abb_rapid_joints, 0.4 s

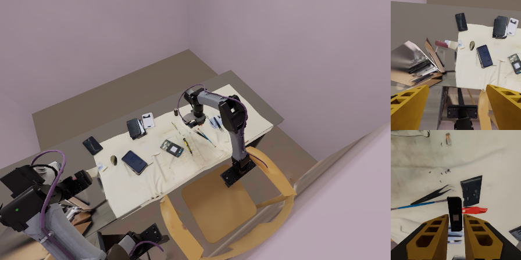R joints 3 115 88 -63 0 -80, 373 -292 59, -1 0 -100, 99 -12 -1, 19. L joints 13 77 98 -84 6 10, 271 357 310, 47 0 -88, 2 -100 1, 93. Camera -105 67 939, 43 -30 -85, -58 -82 0
T_ROB_R: MoveAbsJ [2.8,114.9,87.6,-63.3,0.1,-80.3], vmax, fine, tool0;
T_ROB_R: g_MoveTo 19.3;
T_ROB_L: MoveAbsJ [13.1,76.9,98.2,-83.9,5.9,10.2], vmax, fine, tool0;
T_ROB_L: g_MoveTo 93.0;

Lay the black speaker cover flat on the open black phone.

T_ROB_R: MoveAbsJ [12.4,113.6,89.6,-66.4,0.1,-70.3], vmax, fine, tool0;
T_ROB_R: g_MoveTo 14.5;
